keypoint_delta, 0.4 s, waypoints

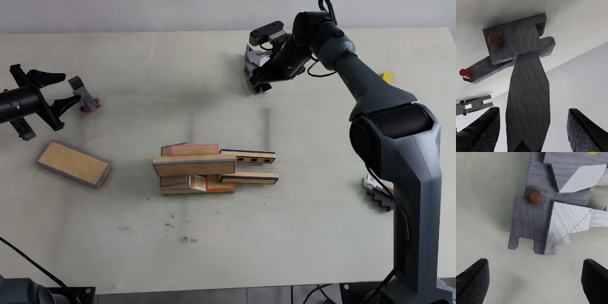R 120 649 511, -22 96 20, 84 8 54, 72. L -356 627 461, 57 46 68, -61 -32 72, 56. Camera 717, 2 90 44, 100 -2 0

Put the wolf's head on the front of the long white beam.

R499499500498501498505501504 L496410466495507497485512504
